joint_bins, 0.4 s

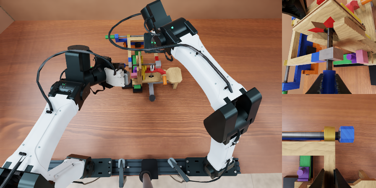R joints 29 118 114 -59 10 24, 454 -30 203, 48 6 -88, 6 -100 -4, 12. L joints -10 78 53 -15 33 81, 360 101 209, 55 -63 -55, -72 -2 -70, 13. Camera 62 30 787, 31 0 -95, -1 -100 0

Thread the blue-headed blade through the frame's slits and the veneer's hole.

128 128 128 128 128 128 0 127 128 128 129 127 127 1
